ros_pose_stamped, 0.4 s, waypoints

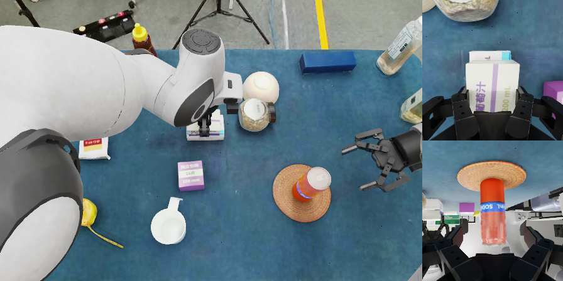R 358 -341 121, -30 88 -36, -95 -32 3, 85. L 500 21 70, 0 0 -100, -100 -5 0, 55. Camera 134 -4 831, 38 1 -93, 3 -100 0
right_pose: {position: {x: 0.3578, y: -0.3410, z: 0.1214}, orientation: {x: -0.665, y: 0.489, z: 0.464, w: 0.320}}
right_gripper: {position: 0.0848}
left_pose: {position: {x: 0.4996, y: 0.0208, z: 0.0700}, orientation: {x: -0.724, y: 0.689, z: 0.000, w: 0.000}}
left_gripper: {position: 0.0546}

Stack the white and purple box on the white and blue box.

right_pose: {position: {x: 0.3576, y: -0.3410, z: 0.1216}, orientation: {x: -0.665, y: 0.489, z: 0.465, w: 0.319}}
right_gripper: {position: 0.0850}
left_pose: {position: {x: 0.5024, y: 0.0179, z: 0.0719}, orientation: {x: -0.725, y: 0.688, z: -0.002, w: 0.000}}
left_gripper: {position: 0.0147}
